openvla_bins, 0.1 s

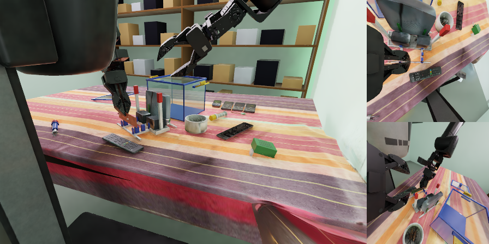R -60 -182 633, -77 48 41, 63 62 46, 63. L -227 -34 741, 27 96 6, -75 25 -61, 2. Camera 321, 0 -93 -38

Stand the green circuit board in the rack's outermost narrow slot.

128 128 128 128 128 128 175 127 130 129 128 128 128 0
